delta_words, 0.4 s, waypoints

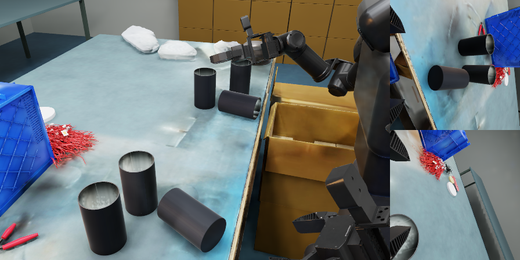R 47 444 1206, -96 27 2, 13 38 91, 94. L 146 486 393, -65 59 49, 60 0 80, 94. Camera 663, 0 53 85, 100 1 0

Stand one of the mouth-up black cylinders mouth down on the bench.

R left 8 down 31 away 8 tipaway 5 cw 5 tipright 14
